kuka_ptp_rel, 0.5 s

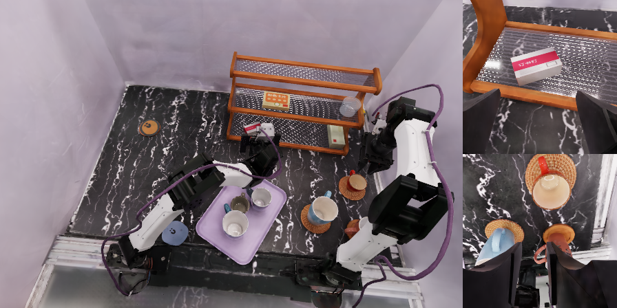R joints -17 105 98 -77 -1 -5, 316 -405 171, 12 -3 -99, -21 -98 0, 25. L joints -52 139 89 32 -59 -15, 469 -57 68, 98 15 -15, 15 -99 -2, 89. Camera -93 7 893, 50 3 -86, 9 -100 1

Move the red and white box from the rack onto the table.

R: GRIP(25.6)
L: PTP_REL {A1 1.06, A2 3.33, A3 4.49, A4 -0.75, A5 0.81, A6 0.68}
L: GRIP(89.8)
